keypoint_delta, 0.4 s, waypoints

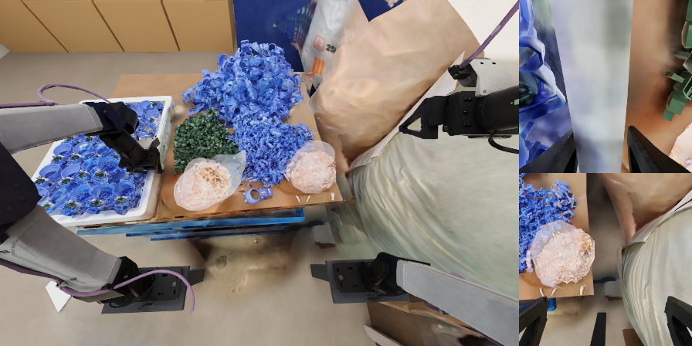R 348 246 239, -3 87 50, 100 2 3, 90. L -369 511 277, 1 100 -3, 100 0 9, 35. Camera 556, 1 88 47, 100 -1 0

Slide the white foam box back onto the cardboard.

R500500500 L502429482492499530501498531
